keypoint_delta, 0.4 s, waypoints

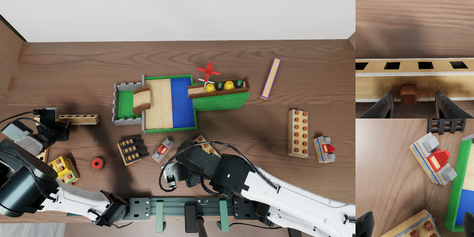R 6 662 91, -43 87 24, -24 -37 90, 77. L -479 764 259, 0 73 68, 100 -1 1, 39. Camera 806, -2 94 34, 100 2 0

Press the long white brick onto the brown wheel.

R500500500501501496499498504 L497498502502498503493497503
